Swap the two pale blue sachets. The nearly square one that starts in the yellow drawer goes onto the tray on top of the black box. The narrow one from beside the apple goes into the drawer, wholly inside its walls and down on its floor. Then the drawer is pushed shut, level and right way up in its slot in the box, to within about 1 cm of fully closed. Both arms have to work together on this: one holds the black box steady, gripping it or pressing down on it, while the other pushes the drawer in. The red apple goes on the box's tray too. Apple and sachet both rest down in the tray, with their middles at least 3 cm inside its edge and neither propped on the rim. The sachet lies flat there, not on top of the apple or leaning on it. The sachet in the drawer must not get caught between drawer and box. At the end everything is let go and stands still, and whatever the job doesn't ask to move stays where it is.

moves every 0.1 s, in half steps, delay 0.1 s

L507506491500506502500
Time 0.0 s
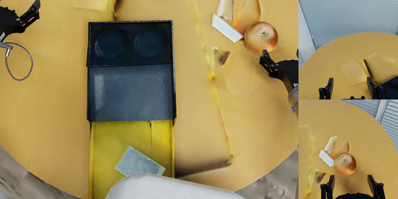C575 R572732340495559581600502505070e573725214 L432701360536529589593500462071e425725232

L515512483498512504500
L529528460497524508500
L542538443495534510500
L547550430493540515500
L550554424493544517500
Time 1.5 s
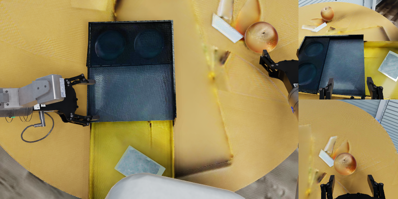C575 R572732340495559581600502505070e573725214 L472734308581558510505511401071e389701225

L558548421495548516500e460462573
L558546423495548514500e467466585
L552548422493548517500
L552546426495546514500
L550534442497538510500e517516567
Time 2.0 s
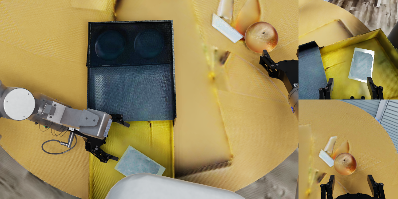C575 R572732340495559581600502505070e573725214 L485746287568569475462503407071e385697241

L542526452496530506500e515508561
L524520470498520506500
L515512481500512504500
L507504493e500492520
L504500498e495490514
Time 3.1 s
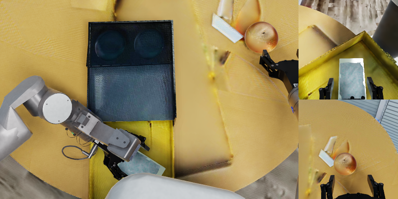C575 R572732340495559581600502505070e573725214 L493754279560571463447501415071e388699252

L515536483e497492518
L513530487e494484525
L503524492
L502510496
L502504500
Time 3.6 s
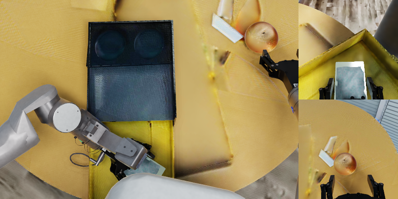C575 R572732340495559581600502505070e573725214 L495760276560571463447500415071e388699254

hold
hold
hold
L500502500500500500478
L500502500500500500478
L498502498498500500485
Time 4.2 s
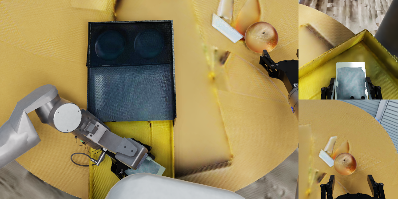C575 R572732340495559581600502505070e573725214 L495760277560571463447501415058e388699254

L498502498498500502491
L498502498500500502491
L498502498500500500491
hold
hold
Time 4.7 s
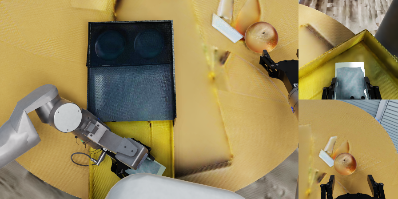C575 R572732340495559581600502505070e573725214 L495760277560571463447501415058e388699254

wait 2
L498488502
L496474504
L496436520500496500490
L495406537502492498490e476452528
L490416557506474498490e463438511
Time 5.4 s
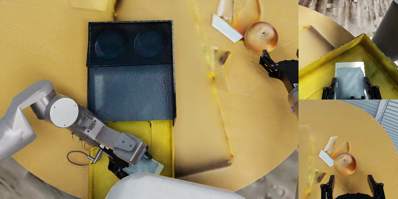C575 R572732340495559581600502505070e573725214 L494748281563570465453498412058e385694254

L481440570506458502490
L479460564504454502490
L481472560502452500490
L482480556500452500490
L482484556502452500490
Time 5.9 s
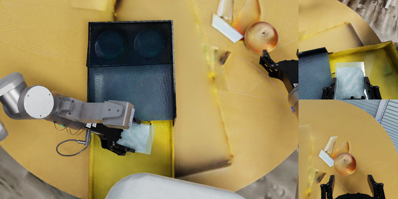C575 R572732340495559581600502505070e573725214 L489740298570571497496500400058e378683251

L481486560502454500490
L479490564500456500490
L481500566500472498490
L483510564502486498490
L488510553502494498490
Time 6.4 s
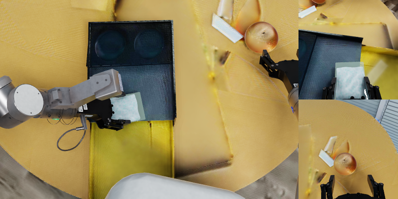C575 R572732340495559581600502505070e573725214 L483741314568571515523499403058e377682248

L497502534
L501496518
L505492508
L506492502
L506492502
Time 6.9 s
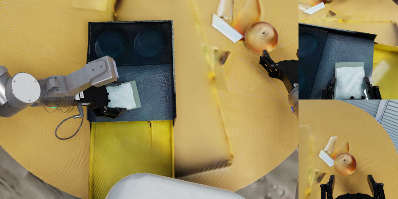C575 R572732340495559581600502505070e573725214 L482742317569571515523499403058e378684249

L506492502
L506492502
L504492502
L502496502
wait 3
L500508500
L498518500
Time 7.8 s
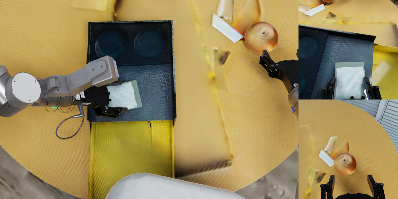C575 R572732340495559581600502505070e573725214 L483742317569570516523500403058e378685249

L496526498
L496526496
L496518496498498502514
L498510496500498502514
L498504496500500500510
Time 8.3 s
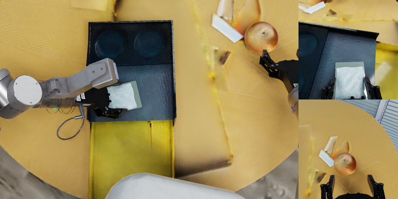C575 R572732340495559581600502505070e573725214 L482745318569571517524500403068e379686249

L500504496
L498504498
L496504498
L498504498
L498504498
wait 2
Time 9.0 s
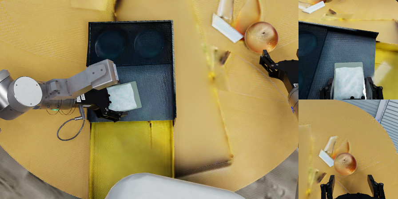C575 R572732340495559581600502505070e575724215 L482746317569570517523500403070e378684248

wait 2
R500510504498494498500 L496488498
R501520508494488498500 L490474497
R503544516490476495500 L465458509500498500489
R504562524485466493500 L439450521500496502489
R510564521483468491500 L413458541502490502471
R512554521485472493500 L398468552502488502476
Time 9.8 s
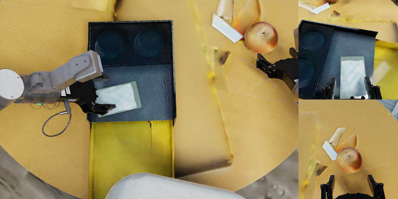C575 R571745344478568570596501529070e588720219 L469735322569569519527499404046e374668248

R507536517492480495500 L390480555500488504466
R509522511494488494500 L396480552500488504477
R502508506498494498500 L413486543500490504477
R502500504 L428490534500492504488
L454490522498494502488e506464506
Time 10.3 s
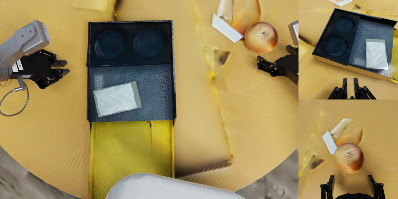C575 R572749346474571566593500537070e596717224 L449731332567570524535499406006e372647249

L469492518500496502494e504476506
Re510494501 L489496507
Re510494501
hold
hold
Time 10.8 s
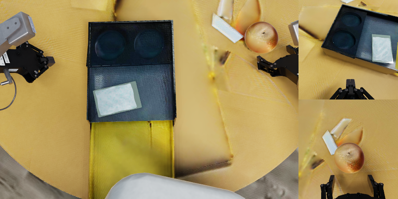C575 R572749346474571566593500537070e597716224 L445730334566571525536500407000e373643250

hold
R497510510500498500500
R491520519500494500500
R492526523
R492526525
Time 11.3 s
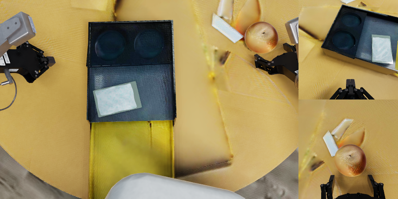C575 R571753350472571565592500539070e596716227 L445730334566571525536500407000e373643250

R488528525
R488528525
R492524521
R491518519
R495510510
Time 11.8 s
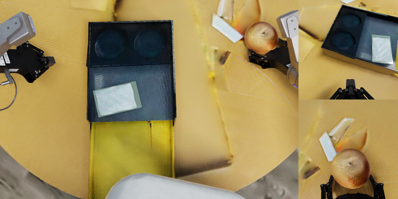C575 R569758355472571565592500539070e595717231 L445730334566571525536500407000e373643250

R498502504
hold
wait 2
R500502500500498500495
R500502500500498500495
R502500498498500500495
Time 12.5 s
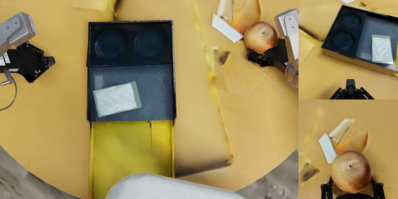C575 R569758355472571565592500540068e594717232 L445730334566571526536500407000e373643250

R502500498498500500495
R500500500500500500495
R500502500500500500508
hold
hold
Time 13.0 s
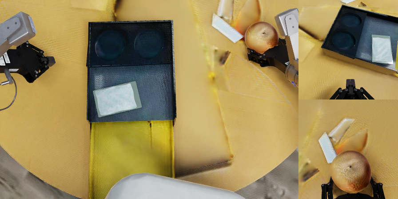C575 R569758355472571565592500540068e594717232 L445730334566571526536500407000e373643250

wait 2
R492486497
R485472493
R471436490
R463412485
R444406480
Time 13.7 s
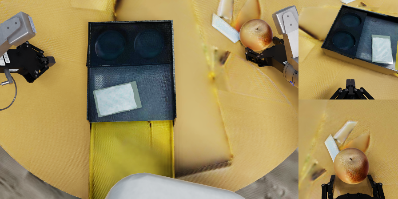C575 R564749352472572564592501539066e594717233 L445730334566571526536500407000e373643250

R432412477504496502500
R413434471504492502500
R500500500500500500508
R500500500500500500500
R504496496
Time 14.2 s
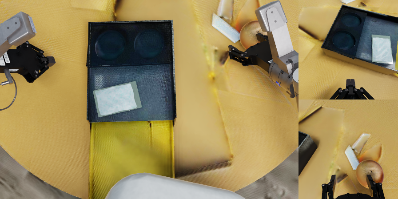C575 R556740349472572563592500540065e591718234 L445730334566571526536500407000e373643250

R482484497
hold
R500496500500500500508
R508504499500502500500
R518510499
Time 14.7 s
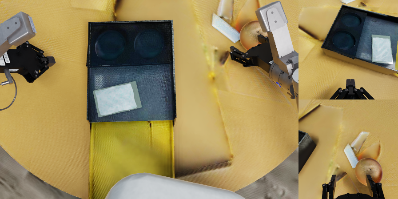C575 R554738348471571564591500541063e592718232 L445730334566571526536500407000e373643250

R542526497502508500514
R560540493502510500500
R559546489500510500500
R553542490498510500500
R537528491498506500500
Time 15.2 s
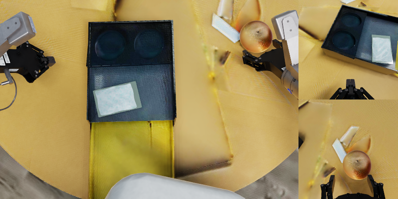C575 R565745347475570567594500535070e592718227 L445730334566571526536500407000e373643250

R526518494
R512508497
R506506498
hold
hold
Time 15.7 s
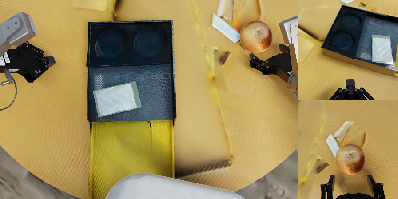C575 R568748347476571567594500534070e593718225 L445730334566571526536500407000e373643250

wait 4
R499510508
R495522516
R490528525
R488528527
R488526529
R488526529
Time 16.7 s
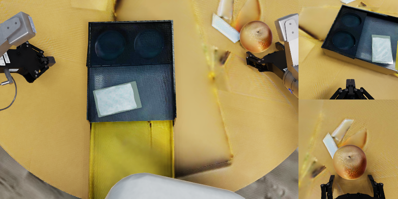C575 R567755352476571567594500534070e591719228 L445730334566571526536500407000e373643250

R490520525
R492516521
R495506512
R496500506
R496498504
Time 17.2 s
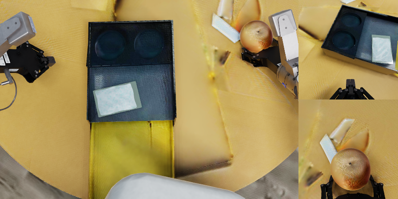C575 R566759355476571566594500534070e589720232 L445730334566571526536500407000e373643250

R496498502
R496498502
R498498502
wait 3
R498498500500502500495
R498498500500502500495
R500500500500500500495
R502502500500500500495
R502502500500500500495
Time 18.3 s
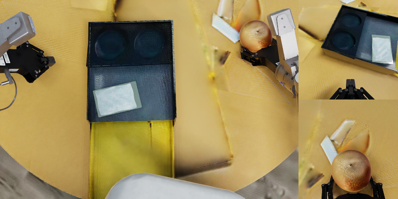C575 R565758356476570567594500533066e589720232 L445730334566571526536500407000e373643250

R502502498500502500495
R502502498500502500508
hold
hold
hold
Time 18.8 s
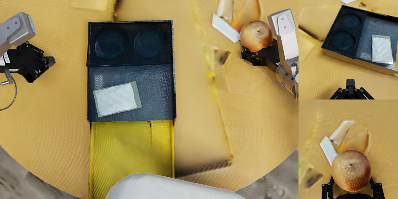C575 R565758355477571567594500533066e589720232 L445730334566571526536500407000e373643250

R494486496
R488472495
R475440492
R465416487
R446406482504496502500
R436410479504492502500
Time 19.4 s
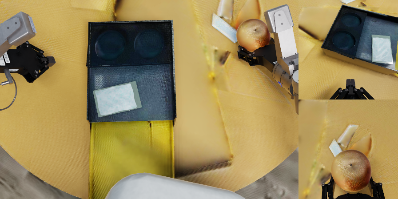C575 R559745351477571566594500533066e589720232 L445730334566571526536500407000e373643250

R421434470502486500500
R409452465504482500500
R406476457502480498500
R408488455500478496500
R404494455500476498500
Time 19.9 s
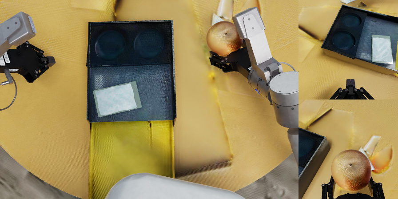C575 R536735342467571562589501546066e593717235 L445730334566571526536500407000e373643250

R406492457502476498500
R404494455502478500500
R400494454502476500500
R406498455500478502500
R413500461500482500500
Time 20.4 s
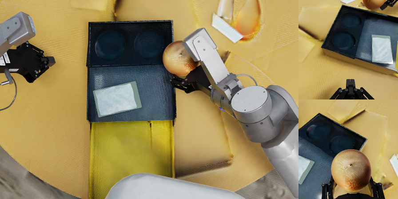C575 R511735329455571554577500564066e592717239 L445730334566571526536500407000e373643250

R427512468500490500500e483504517
R436522473502494500500
R456522479
R469518482
R485508493e502496506
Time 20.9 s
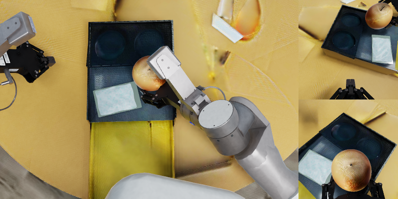C575 R500739324454571554575499566066e588718241 L445730334566571526536500407000e373643250

R494502496e509494507
hold
hold
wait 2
R498508502
R496518502
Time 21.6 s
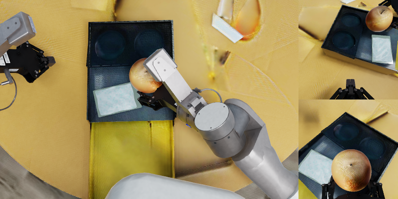C575 R498740324453570553575500566066e589717242 L445730334566571526536500407000e373643250

R498524500
R498524500e519488511
R500516498498500500514e521484514
R504508500
R504504502
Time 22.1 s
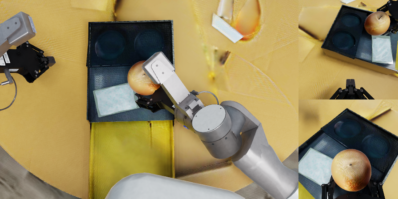C575 R498744324453571553575500566069e591716243 L445730334566571526536500407000e373643250

hold
hold
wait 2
R507490491
R515480485
R524462472
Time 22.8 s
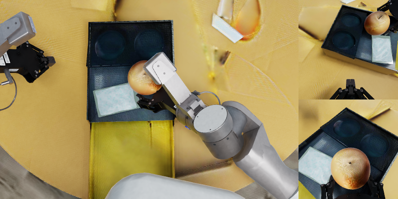C575 R499742323453571553575500567070e594714242 L445730334566571526536500407000e373643250

R533454463e537482485
R550456468e563464485
R569462478
R596476500
R615490511
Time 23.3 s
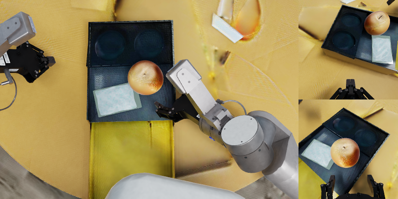C575 R516733316451570552574501567070e608704239 L445730334566571526536500407000e373643250

R614512549497498492500e580408494
R597526579493496489500e543432531
R579530608495496486492
R563532615495496488492
R551534614493496491490
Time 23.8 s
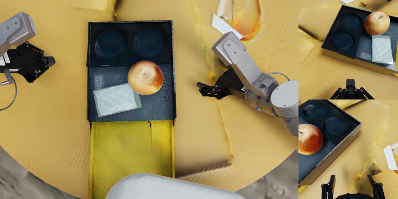C575 R535740334455577545571500571063e617691244 L445730334566571526536500407000e373643250

R549534614491494491495
R547532613491494491493
R547530613493496491495
R538524593495496492494
R530520576495496492500
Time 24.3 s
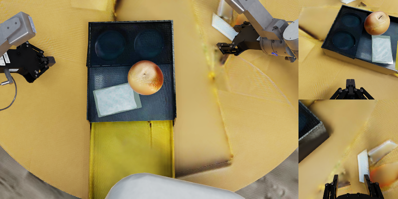C575 R548750362459584536566501575053e610686263 L445730334566571526536500407000e373643250

R520512549498498494500
R511506531
R501504514
R498502504
hold
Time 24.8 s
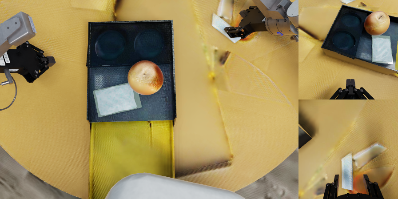C575 R550751368460584536566500575052e605685270 L445730334566571526536500407000e373643250

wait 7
R494510502498498500500
R490522503
R486536505
R484546503500498500500
R486544499
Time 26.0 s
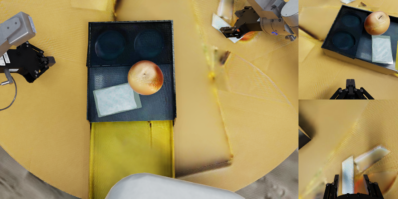C575 R547756369459584535565500576052e603686271 L445730334566571526536500407000e373643250

R492534501
R496524502
R498520500
R500514500
R500508498
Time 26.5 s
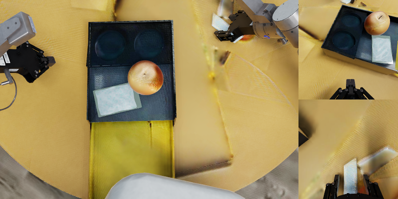C575 R545761370459584535564500577052e600688272 L445730334566571526536500407000e373643250

R502506498
R502506498
R502506498
R502506498
R502506498
R504506496
R504506496
R502506496
R502506496
R502506498
R502506498
R504506496498500498463
R504506496498500498463
R502506496498500500474
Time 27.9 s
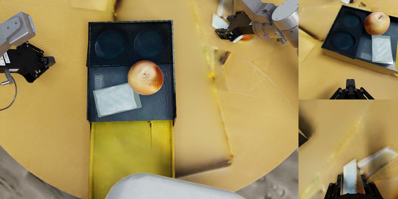C575 R545761370459584535564500576029e600688273 L445730334566571526536500407000e373643250

R500504496500500500486
R502504496500500500486
R500504496498500500486
R502504496
R502504496
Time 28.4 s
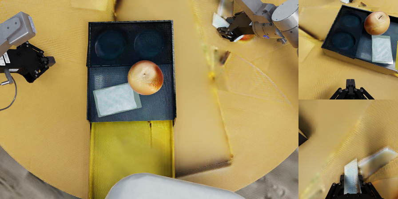C575 R545761370459584535564499577028e600688272 L445730334566571526536500407000e373643250

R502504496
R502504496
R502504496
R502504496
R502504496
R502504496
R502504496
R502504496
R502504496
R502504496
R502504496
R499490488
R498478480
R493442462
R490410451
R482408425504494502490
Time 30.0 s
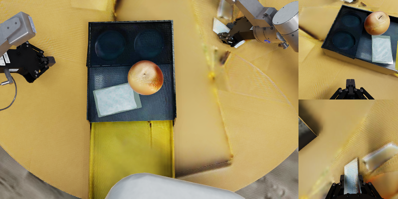C575 R544751359460585533564501577028e607686266 L445730334566571526536500407000e373643250

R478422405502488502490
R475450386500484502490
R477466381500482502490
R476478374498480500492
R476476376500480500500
